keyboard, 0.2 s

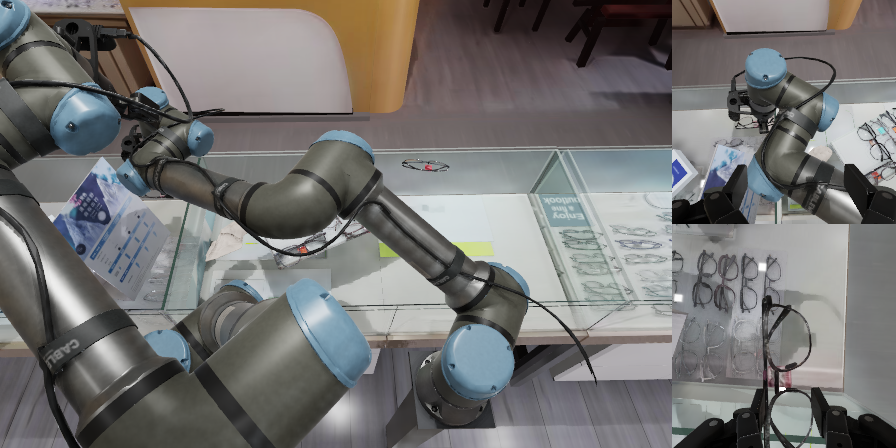R -478 884 737, -20 98 -2, -11 0 99, 46. L -380 496 570, 0 87 49, 100 0 0, 88. Camera 916, 0 82 57, 100 0 0

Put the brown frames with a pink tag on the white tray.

R> r12 x40
